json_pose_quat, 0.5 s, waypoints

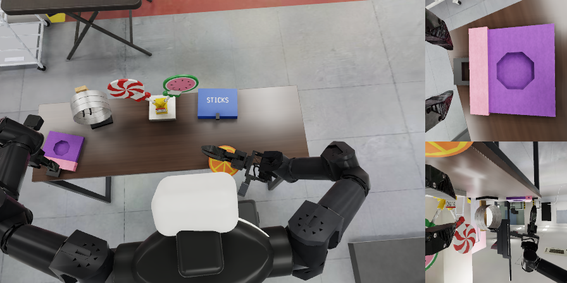R 372 -19 101, 40 91 0, 0 -1 100, 39. L 367 591 70, -14 4 -99, -30 -95 0, 66. Camera 38 -32 1269, 30 -2 -95, -11 -99 -1
{"right": {"position": [0.372, -0.019, 0.101], "rotation": [0.145, 0.147, 0.690, 0.694], "gripper": 0.039}, "left": {"position": [0.367, 0.591, 0.070], "rotation": [0.009, -0.986, 0.154, 0.071], "gripper": 0.066}}

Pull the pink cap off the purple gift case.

{"right": {"rotation": [0.146, 0.147, 0.690, 0.693], "gripper": 0.040}, "left": {"position": [0.362, 0.590, 0.033], "rotation": [0.011, -0.986, 0.150, 0.071], "gripper": 0.067}}
